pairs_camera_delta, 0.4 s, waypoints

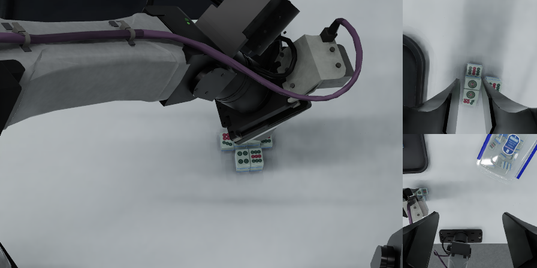R 269 -172 533, -1 -6 100, 100 1 1, 87. L 77 -16 749, 55 22 80, 23 89 -41, 28. Camera 717, 1 -43 -90

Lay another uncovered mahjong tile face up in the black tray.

R: position x=+0 y=+0 z=+0 | L: position x=-4 y=+9 z=+13 rotation rx=-0.9 ry=-0.9 rz=+0.4 grip=-1
